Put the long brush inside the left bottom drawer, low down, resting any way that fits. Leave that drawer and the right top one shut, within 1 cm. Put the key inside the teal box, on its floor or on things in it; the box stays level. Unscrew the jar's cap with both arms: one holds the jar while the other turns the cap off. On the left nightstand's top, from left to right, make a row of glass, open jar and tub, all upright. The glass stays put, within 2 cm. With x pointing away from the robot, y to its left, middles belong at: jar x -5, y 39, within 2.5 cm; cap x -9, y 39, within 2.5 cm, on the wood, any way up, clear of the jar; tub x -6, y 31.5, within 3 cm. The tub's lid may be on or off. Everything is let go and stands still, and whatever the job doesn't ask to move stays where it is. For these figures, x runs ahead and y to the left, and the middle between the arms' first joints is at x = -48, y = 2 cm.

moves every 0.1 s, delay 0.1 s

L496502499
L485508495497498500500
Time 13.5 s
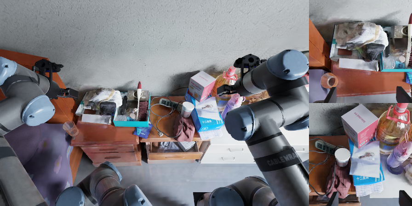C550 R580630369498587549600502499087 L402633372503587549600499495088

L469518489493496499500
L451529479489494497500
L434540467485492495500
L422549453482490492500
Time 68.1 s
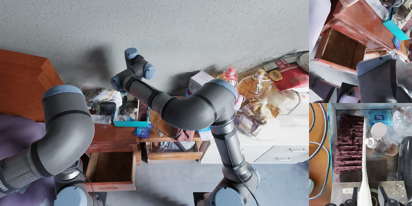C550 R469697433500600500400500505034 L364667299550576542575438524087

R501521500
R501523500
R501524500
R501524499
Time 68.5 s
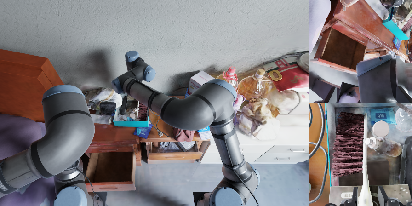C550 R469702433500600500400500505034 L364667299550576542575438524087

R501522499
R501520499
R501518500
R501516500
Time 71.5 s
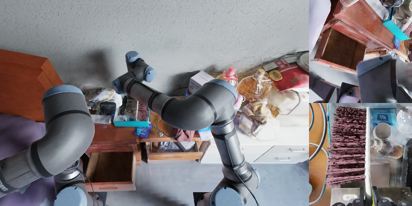C550 R470701432500600499400500504016 L364667299550576542575438524087

R498477498
R498477498
R498477498
R498475497
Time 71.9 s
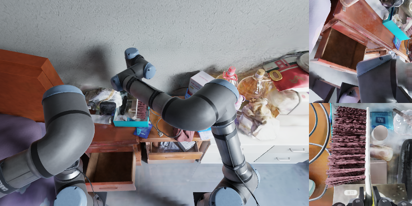C550 R470696431500600499400500504016 L364667299550576542575438524087

R498478498
R498483498
R499488499
R499492499
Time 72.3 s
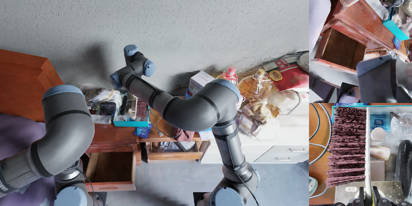C550 R469691431500600499400500504016 L364667299550576542575438524087

R499494499
R499495500
R499496500
R499497500
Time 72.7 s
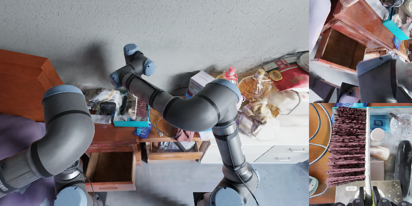C550 R469690431500600500400500504016 L364667299550576542575438524087

hold
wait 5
R497501496
R489501486501503500490
R478501469502505501490
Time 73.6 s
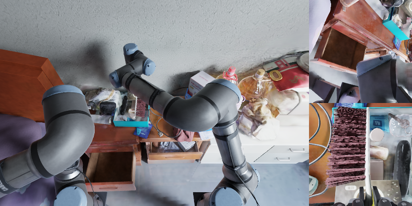C550 R469689430500600500400500504016 L364667299550576542575438524087

R467502448504508502490
R457503425505511503490
R452505404506513505490
R452508386506516506490
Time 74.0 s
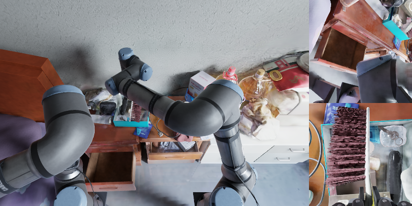C550 R462689419498600503401498510016 L364667299550576542575438524087

R457512372506517508490
R470511398504514507490
R479514393504514508490
R488517390503515509490
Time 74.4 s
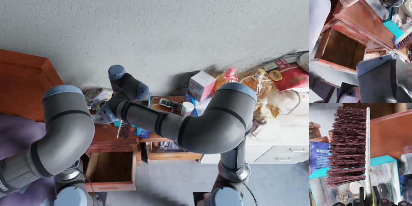C550 R452691392493599508403492523016 L364667299550576542575438524087

R496521382503516510490
R504524380502516511490
R512526387501516511490
R517526401500514511490
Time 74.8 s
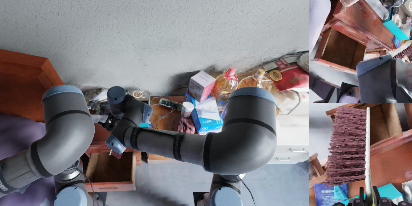C550 R451695365486598511408483535016 L364667299550576542575438524087

R519523419499512509490
R517518441499509507490
R512513463499506505490
R508508479499503503490
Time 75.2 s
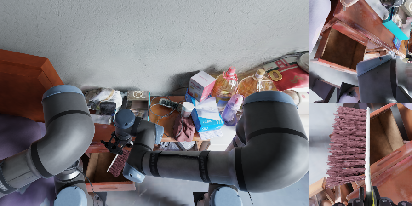C550 R455700344480597513413476544016 L364667299550576542575438524087

R504505490
R502503495
R501502498
R501501499
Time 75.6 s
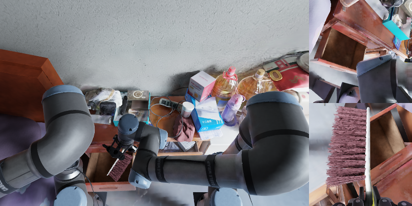C550 R457702340478597512415475546016 L364667299550576542575438524087

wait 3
R501502499
R501502499
hold
hold
R497503500500501500490
R489509501499505501490
R478520503497510503490
R465534505494517505490
R452549507491524507490
